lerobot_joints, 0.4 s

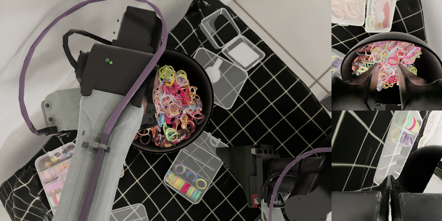R joints 93 108 37 25 36 -61, 109 -37 16, 57 58 -58, 38 45 81, 0. L joints -55 135 123 -81 -12 -117, 266 24 78, 14 16 -98, 88 -47 5, 31. Camera 138 68 792, 13 -11 -99, -68 -73 -1
{"right_j1.pos": 92.7, "right_j2.pos": 108.3, "right_j3.pos": 36.8, "right_j4.pos": 24.9, "right_j5.pos": 36.3, "right_j6.pos": -60.5, "right_grip.pos": 0, "left_j1.pos": -55.1, "left_j2.pos": 135.0, "left_j3.pos": 123.1, "left_j4.pos": -81.4, "left_j5.pos": -11.6, "left_j6.pos": -117.5, "left_grip.pos": 36}

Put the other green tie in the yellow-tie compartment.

{"right_j1.pos": 92.7, "right_j2.pos": 108.7, "right_j3.pos": 36.8, "right_j4.pos": 24.6, "right_j5.pos": 35.1, "right_j6.pos": -60.5, "right_grip.pos": 0, "left_j1.pos": -54.7, "left_j2.pos": 138.2, "left_j3.pos": 123.1, "left_j4.pos": -81.5, "left_j5.pos": -11.3, "left_j6.pos": -117.1, "left_grip.pos": 36}
